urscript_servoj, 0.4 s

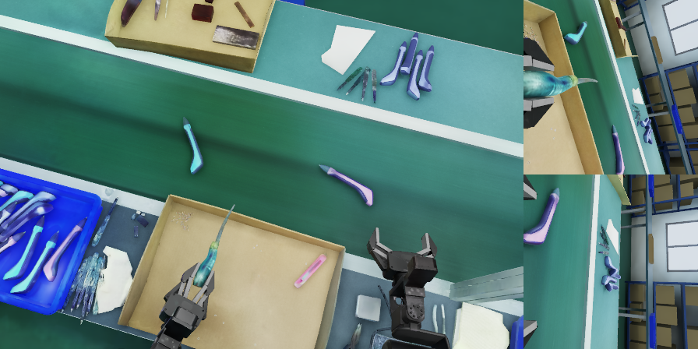R joints 18 -9 1 -107 -9 10 5, 462 -223 119, 95 16 -26, 16 -99 -2, 107. L joints 58 28 -13 -133 -6 2 22, 237 182 139, 93 -10 -35, -20 -95 -24, 28. Camera 155 24 1108, 33 9 -94, 27 -96 0
servoj([0.3084, -0.1654, 0.0251, -1.8679, -0.1548, 0.1704, 0.0889]) # right
rq_move(0) # right
servoj([1.0093, 0.4849, -0.2183, -2.3156, -0.0994, 0.0275, 0.3843]) # left
rq_move(188) # left

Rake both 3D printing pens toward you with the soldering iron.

servoj([0.9672, 0.3732, -0.3453, -1.9448, -0.0827, -0.4606, 0.4705]) # left
rq_move(255) # left
